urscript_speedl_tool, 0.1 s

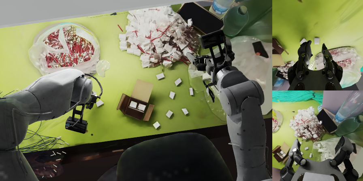R 221 1097 314, -26 60 76, 94 0 33, 121. L -183 1240 167, 0 100 0, -97 0 24, 32. Camera 1277, 0 99 16, 100 0 0

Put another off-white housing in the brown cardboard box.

speedl(in_tool([0.000, 0.000, 0.000, 0.00, 0.00, 0.00]), a=5) # right
rq_move(0) # right
speedl(in_tool([0.012, 0.003, 0.083, 0.01, -0.01, 0.09]), a=5) # left
rq_move(190) # left
